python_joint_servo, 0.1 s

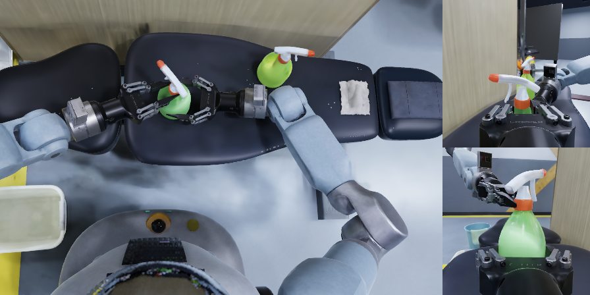R joints -34 48 -16 75 38 15 -59, 445 -34 50, 10 98 -20, 100 -10 1, 81. L joints 2 -35 68 -105 -57 -20 5, 442 -39 133, 41 -90 -15, -91 -42 0, 30. Camera 140 0 986, 19 -17 -97, -3 -99 16
right.servo_j([-0.599, 0.842, -0.271, 1.315, 0.655, 0.268, -1.022])
right.gripper.move(0.081)
left.servo_j([0.034, -0.605, 1.193, -1.827, -0.997, -0.354, 0.084])
left.gripper.move(0.030)

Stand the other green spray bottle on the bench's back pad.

right.gripper.move(0.047)
left.gripper.move(0.000)
